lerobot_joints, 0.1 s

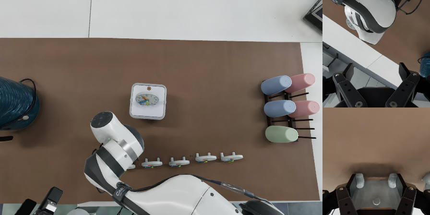R joints 42 48 13 -74 14 98 46, 309 161 11, -54 -5 -84, 7 -100 2, 69. L joints -30 -58 -8 -143 15 122 108, 342 225 449, 67 -5 -74, -39 83 -40, 85. Camera 467 7 765, 14 -1 -99, 0 -100 1
{"right_j1.pos": 42.4, "right_j2.pos": 47.9, "right_j3.pos": 12.9, "right_j4.pos": -73.7, "right_j5.pos": 13.8, "right_j6.pos": 98.4, "right_j7.pos": 45.6, "right_grip.pos": 79, "left_j1.pos": -30.3, "left_j2.pos": -58.5, "left_j3.pos": -8.3, "left_j4.pos": -142.8, "left_j5.pos": 14.7, "left_j6.pos": 122.0, "left_j7.pos": 108.4, "left_grip.pos": 97}

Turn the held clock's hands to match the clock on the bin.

{"right_j1.pos": 42.4, "right_j2.pos": 47.9, "right_j3.pos": 12.9, "right_j4.pos": -73.7, "right_j5.pos": 13.8, "right_j6.pos": 98.4, "right_j7.pos": 45.6, "right_grip.pos": 100, "left_j1.pos": -30.3, "left_j2.pos": -58.5, "left_j3.pos": -8.3, "left_j4.pos": -142.8, "left_j5.pos": 14.7, "left_j6.pos": 122.0, "left_j7.pos": 108.4, "left_grip.pos": 97}
